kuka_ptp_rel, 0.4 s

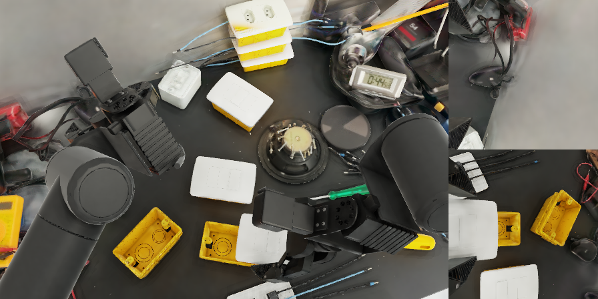R joints -34 -46 56 -133 -74 71 -26, 303 -21 111, 23 44 -86, 88 -47 0, 79. L joints -41 28 -48 -98 92 26 83, 584 162 187, 66 24 -71, 35 -94 0, 105. Camera 164 91 865, 38 -13 -92, -33 -94 0

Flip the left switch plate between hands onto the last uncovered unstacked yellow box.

R: PTP_REL {A1 -2.60, A2 8.85, A3 2.23, A4 7.72, A5 1.65, A6 1.64, A7 -1.10}
R: GRIP(68.2)
L: GRIP(104.4)
